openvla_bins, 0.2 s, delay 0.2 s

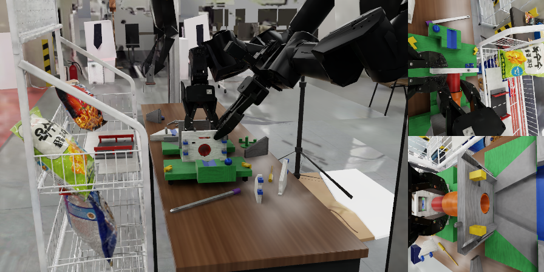R -3 25 1180, 7 96 -27, 99 -4 11, 40. L 36 -6 1138, -62 77 11, -12 -23 97, 12. Camera 438, 0 -96 -29

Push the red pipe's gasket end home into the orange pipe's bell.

128 128 127 129 128 129 157 128 128 129 128 128 128 80
